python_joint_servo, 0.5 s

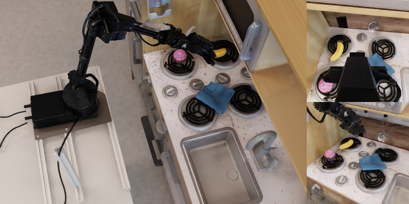R joints 9 19 22 2 6 -1, 416 63 155, 67 10 -74, 16 -99 1, 0. Camera 81 -606 1148, 11 48 -87, 98 -22 0
arm.servo_j([0.156, 0.337, 0.392, 0.029, 0.099, -0.025])
arm.gripper.move(0.000)

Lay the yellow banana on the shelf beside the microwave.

arm.servo_j([0.256, 0.478, 0.258, -0.661, 0.178, 0.833])
arm.gripper.move(0.044)
